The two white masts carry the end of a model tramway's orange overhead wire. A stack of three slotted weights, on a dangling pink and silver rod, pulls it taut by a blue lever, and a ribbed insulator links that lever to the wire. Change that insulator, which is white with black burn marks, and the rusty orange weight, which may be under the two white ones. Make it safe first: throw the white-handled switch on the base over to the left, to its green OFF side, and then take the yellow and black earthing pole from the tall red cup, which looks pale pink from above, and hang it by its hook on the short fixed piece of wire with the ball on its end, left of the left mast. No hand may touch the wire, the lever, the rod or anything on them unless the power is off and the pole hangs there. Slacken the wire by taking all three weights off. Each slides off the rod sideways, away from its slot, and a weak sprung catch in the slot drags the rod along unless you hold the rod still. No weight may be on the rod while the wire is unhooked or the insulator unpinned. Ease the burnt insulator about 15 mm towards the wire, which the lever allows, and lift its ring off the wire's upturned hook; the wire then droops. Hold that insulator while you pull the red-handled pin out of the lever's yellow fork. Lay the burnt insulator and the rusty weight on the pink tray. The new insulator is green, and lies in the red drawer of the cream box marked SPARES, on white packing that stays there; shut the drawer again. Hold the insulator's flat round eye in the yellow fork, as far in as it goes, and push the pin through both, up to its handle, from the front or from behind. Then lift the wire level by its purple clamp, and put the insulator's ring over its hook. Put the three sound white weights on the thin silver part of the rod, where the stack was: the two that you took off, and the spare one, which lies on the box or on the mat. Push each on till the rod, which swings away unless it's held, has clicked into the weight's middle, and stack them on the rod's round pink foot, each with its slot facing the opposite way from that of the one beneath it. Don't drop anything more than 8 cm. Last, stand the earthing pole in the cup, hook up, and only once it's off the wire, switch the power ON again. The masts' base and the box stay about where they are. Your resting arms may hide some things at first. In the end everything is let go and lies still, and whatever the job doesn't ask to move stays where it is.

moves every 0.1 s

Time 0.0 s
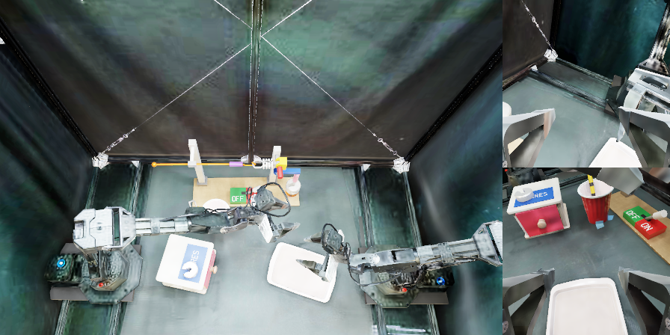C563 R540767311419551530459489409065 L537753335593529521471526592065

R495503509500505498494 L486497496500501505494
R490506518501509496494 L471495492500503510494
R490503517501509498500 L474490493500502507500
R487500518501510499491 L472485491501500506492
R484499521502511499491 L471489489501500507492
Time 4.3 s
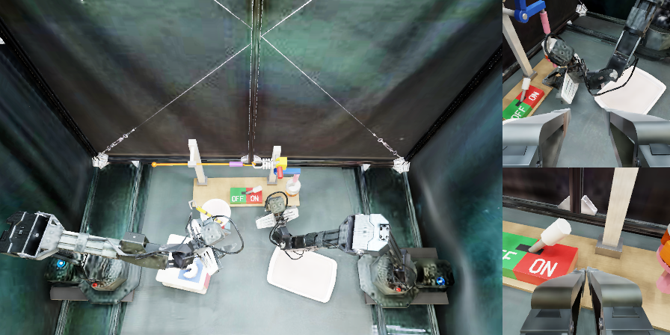C563 R520801369477538590404506473000 L491751316574556536456500590032

R496487502501500504500
R495486502502500504500
R495486503502500504500
R496486503502501504500
R497486503502501504500
R496487503502501504500
R496487502501501504500
R496486502501501504500
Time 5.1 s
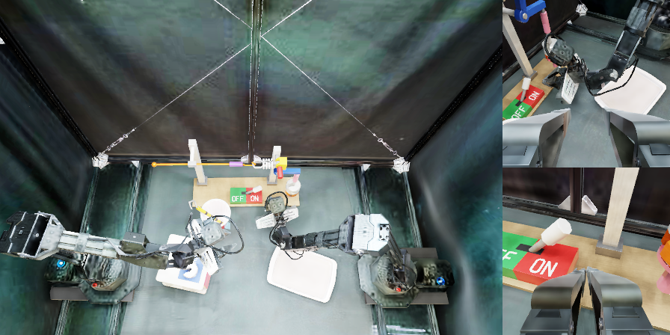C563 R520801369477538590404506473000 L491751316574556536456500590032

R496486502502501504500
R495485503502501504500
R495486502502500504500
R495486502502500504500
R496486502502500504500
R496487502501501504500
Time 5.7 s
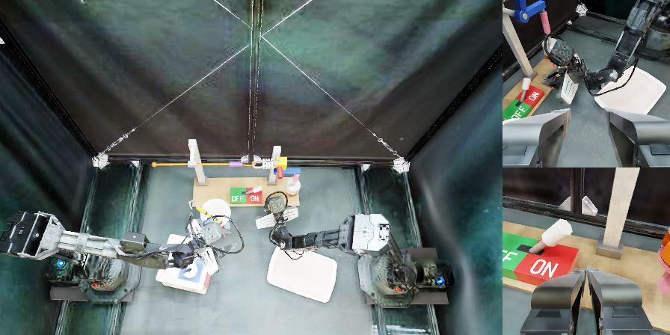C563 R519801369477538590404506473000 L491751316574556536456500590032

R496487502501501504500
R496487502501501504500
R496486502502500504500
R496486502502500504500
R491486511502500504500 L499503505500494500500
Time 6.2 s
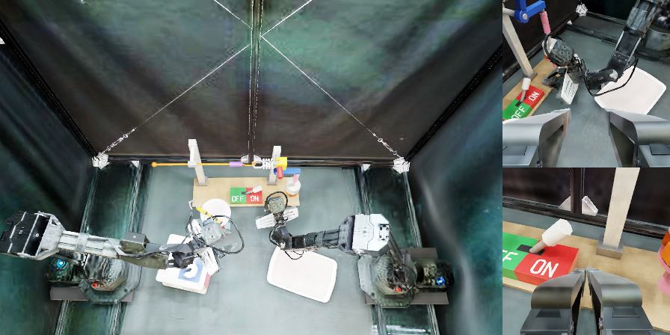C563 R519801369477538590404505473000 L491751316574556537455501589032

R487486519502500505500 L498504510499488500500
R483485525502501505500 L496506514499483499500
R481485526502500504500 L496506514499481498500
R478480517502498504500 L495507515500480498500
R476474509502496504500 L494508515500480498500
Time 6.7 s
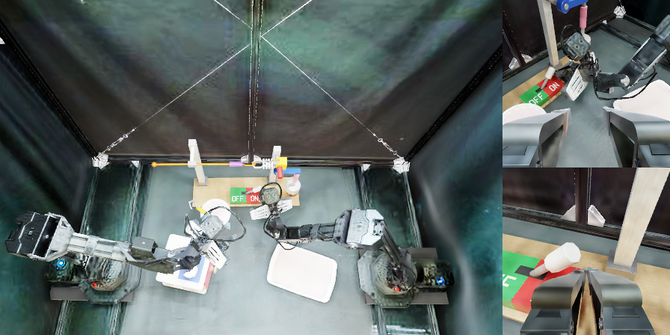C563 R514800377476537589404504472000 L489754323562556555431506572032

R474470503502493504500 L494508513500480497500
R473466501502490504500 L492509512501479496500
R470464501502486505500 L491510511501479496500
R468462502502483506500 L490511510502480496500
R467465502503481506500 L490511510502480495500
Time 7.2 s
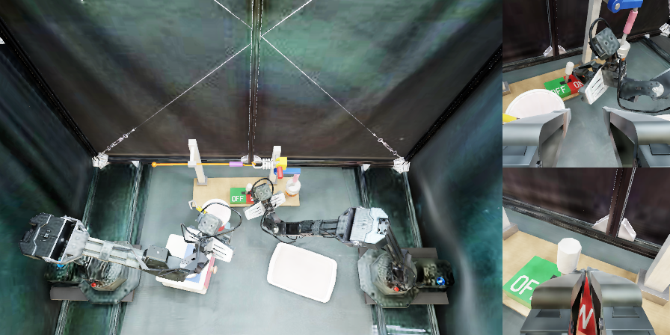C563 R504797377459539583411505454000 L485759328544554572412512546032

R467468501503480506500 L489511509502480495500
R472472501503483506500 L488511509502480495500
R475474501502486505500 L487511509503480495500
R478476501503489505500 L486511509504479494500
R478477500503490505500 L485511508504479494500
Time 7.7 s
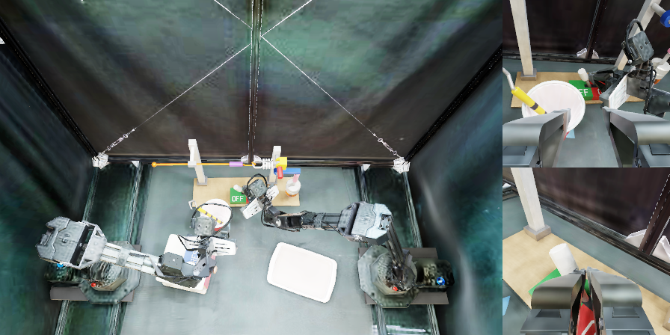C563 R495795377442539571424504436000 L480765333523549584403521515032

R478479500502491505500 L484510507504480494500
R478482500502491505500 L483511507504480494500
R483482500502494505500 L482511507503480494500
R488481499502496505500 L482511507503479495500
R489480496502497504500 L481511509504479495500
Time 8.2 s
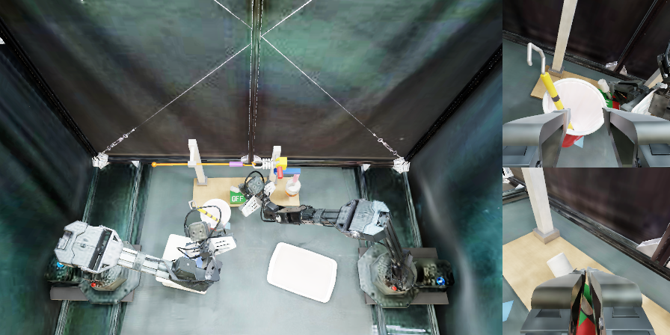C563 R492796378436539567429503430000 L474771335501545589406531486032

R489480496502498504500 L481511510504478495500
R499474488502499504500 L480510510504478495500
R509468482502499505500 L480510509503478494500
R516466471501497504514 L482509509503480495500
R519466467500496503506 L484508508502483496500
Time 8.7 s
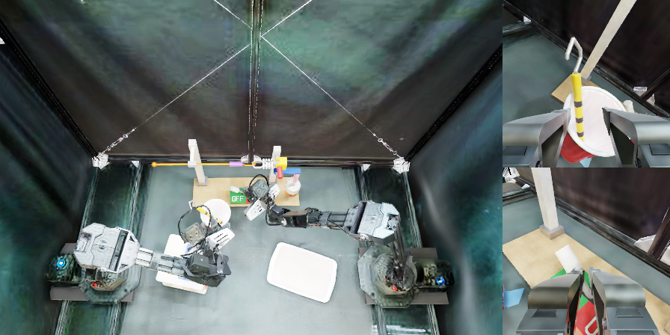C563 R497793372435540565430503429006 L468777338477543588419541459032

R522474464498495499506 L488503505501489498500
R524479464496494496500 L493500502501495500500
R525483465495493495500 L495498501
R516484477496496498500 L496498501
R521485483496496497507 L496498501
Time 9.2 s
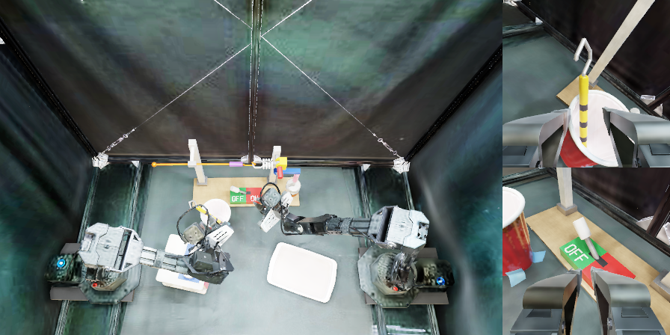C563 R507790360435550556436504423010 L466778339472543586422543454032

R528485484496495495507 L496498501
R536485484495494493500 L496498501
R527486492496497496500 L496498501
R528487496496497497507 L496498501
R533487496495496496507 L497498501
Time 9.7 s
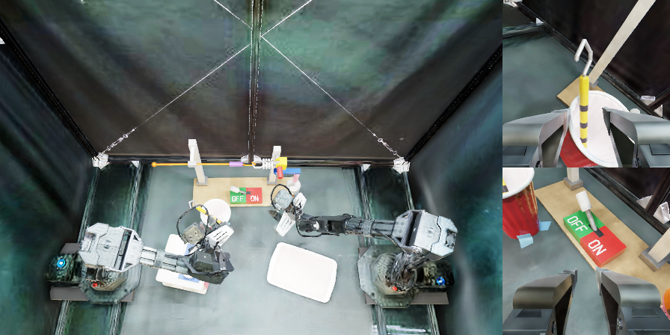C563 R520789354436562546444505417019 L466777339472542586422543454032

R540488496495494495500 L497498501
R528489497496496497500 L497499501
R529490499497495498507 L498499500
R533490498497493497507 L498499500
R540489500496492497500 L498499500
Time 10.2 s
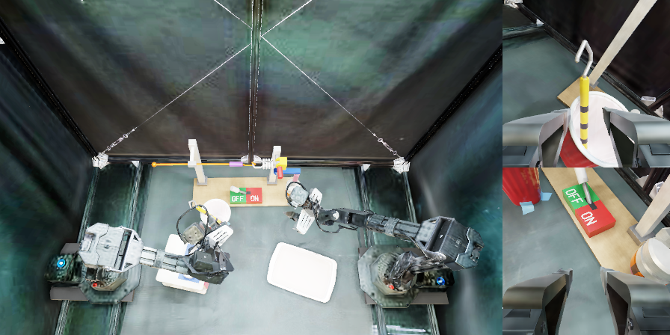C563 R535787352438570535454504411028 L466777339472542586422543454032

R528491501497496500500 L498499500
R525490501497495501507 L498499500
R525490501498494500507 L498499500
R528491503498494500500
R521492503499496500500
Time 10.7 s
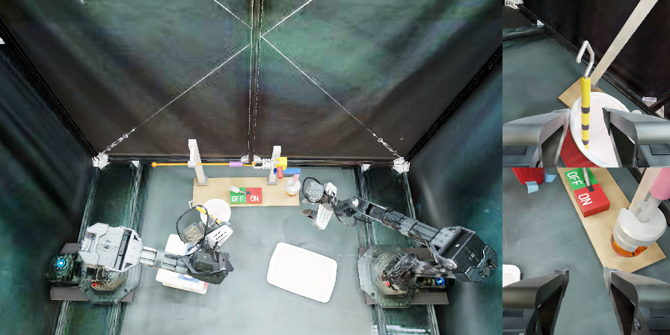C563 R547785353437573526463501407035 L465778339471542586422542454032

R516492502500497501506
R514493502501497501506
R512493502501497502500
R510494503
R508494503500499502500
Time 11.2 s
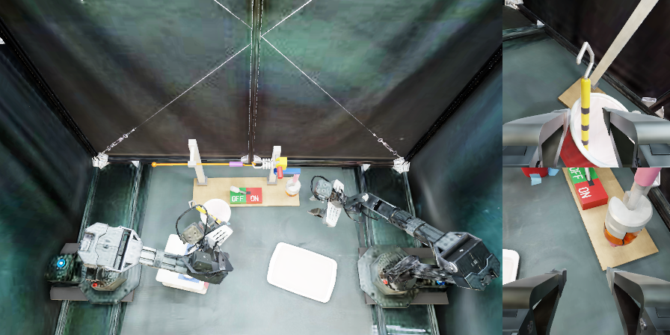C563 R553783353435573522469502405040 L465777339471542586422542454032

R508494502
R507494502500499501500
R508494502
R505495502
R502495502
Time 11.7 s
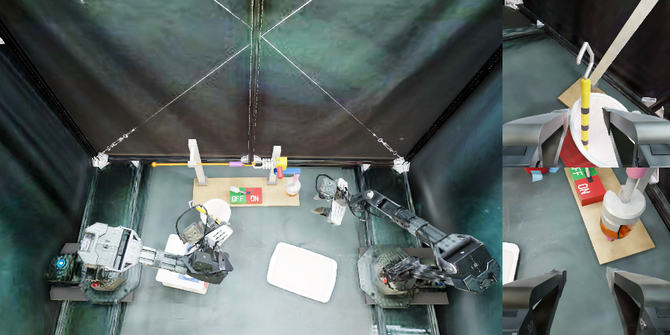C563 R556783354435573521470501405040 L465777339471542586422542454032

R500496501
R499496501
R499496501
R499496501
R499496501
R499496501
R500496501
R500497501
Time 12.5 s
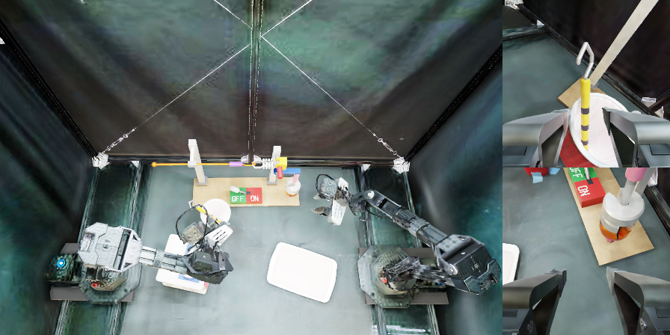C563 R556782354435573521470501405040 L465777339471542586422542454032

hold
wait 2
L497504507
L493508514
L494506514
L494506514
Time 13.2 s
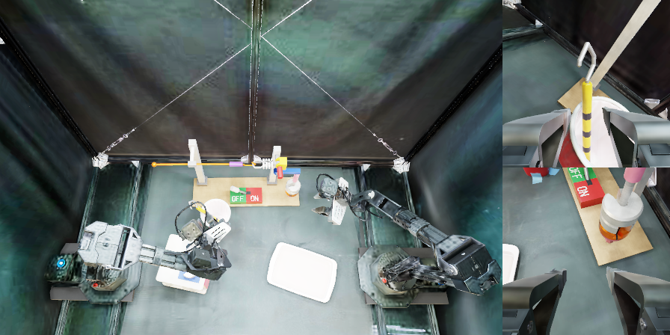C563 R556782354435572522470501405040 L464779342472542586422542454032

L495505513501500500500
L496506513
L497504510
L497504508
L497504508
